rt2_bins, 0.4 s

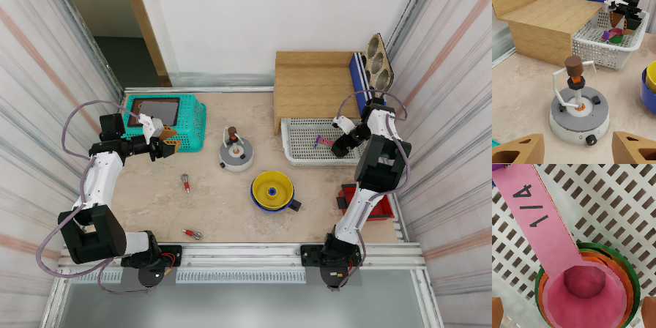R 406 -397 64, 17 24 -95, 67 -74 -7, 81. L 321 207 246, 41 -87 -29, -90 -43 1, 38. Camera -168 -28 960, 48 1 -88, 0 -100 -1

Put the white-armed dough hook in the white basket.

0 149 135 184 127 101 122 33 128 128 128 128 128 128 149
